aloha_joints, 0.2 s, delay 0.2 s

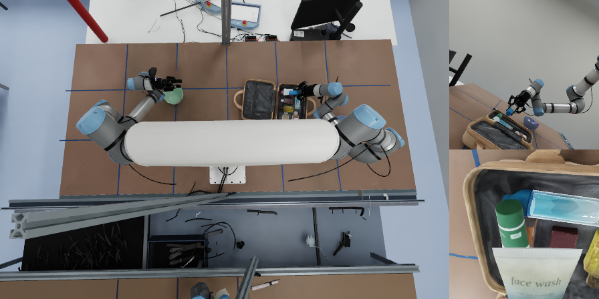R joints 61 -94 90 -14 130 160, 489 -489 132, 26 51 -82, -96 9 -25, 38. L joints -56 -121 -52 -249 -125 -77, 499 298 296, -1 -100 0, -87 1 50, 57. Camera -175 29 1620, 18 0 -98, -3 -100 0
[-0.976, -2.119, -0.914, -4.353, -2.189, -1.336, 0.65, 1.056, -1.642, 1.572, -0.248, 2.274, 2.796, 0.44]

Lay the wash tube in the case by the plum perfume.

[-0.976, -2.119, -0.914, -4.353, -2.189, -1.336, 0.65, 0.920, -1.613, 1.435, -0.108, 2.142, 2.849, 0.00]
